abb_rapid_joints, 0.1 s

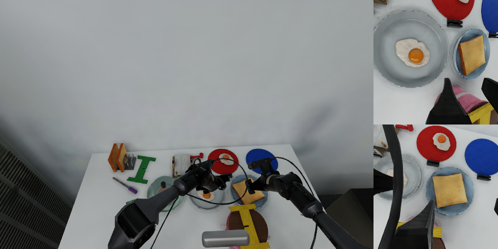R joints 15 69 -52 -6 47 4, 295 -237 205, 51 6 -86, 22 -97 6, 90. L joints -47 109 -88 -9 44 -47, 312 -76 149, 22 -43 -88, 2 -90 44, 49. Camera -101 59 959, 70 -2 -71, -5 -100 -2
T_ROB_R: MoveAbsJ [14.6,68.5,-52.5,-5.9,46.7,4.1], vmax, fine, tool0;
T_ROB_R: g_MoveTo 89.7;
T_ROB_L: MoveAbsJ [-47.2,109.4,-88.2,-9.0,43.9,-47.0], vmax, fine, tool0;
T_ROB_L: g_MoveTo 49.4;

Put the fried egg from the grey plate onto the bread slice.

T_ROB_R: MoveAbsJ [19.8,73.9,-54.4,-7.8,46.2,6.2], vmax, fine, tool0;
T_ROB_R: g_MoveTo 88.8;
T_ROB_L: MoveAbsJ [-45.1,103.2,-79.4,-4.9,38.3,-45.9], vmax, fine, tool0;
T_ROB_L: g_MoveTo 47.3;
